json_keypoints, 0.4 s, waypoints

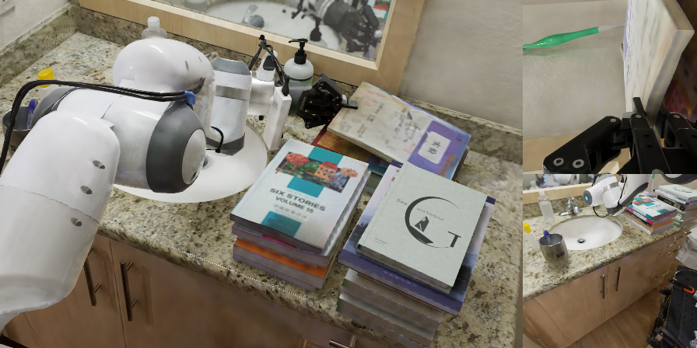R 546 667 111, 99 -10 -11, -10 8 -99, 15. Camera 210 -266 813, 13 72 -68, 99 -10 8
{"arm": {"points": [427.6, 679.7, 124.6, 548.0, 666.0, 128.3, 544.4, 668.7, 94.0]}}

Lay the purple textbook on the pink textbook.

{"arm": {"points": [433.8, 678.7, 155.8, 559.1, 665.8, 167.2, 540.8, 667.6, 89.2]}}
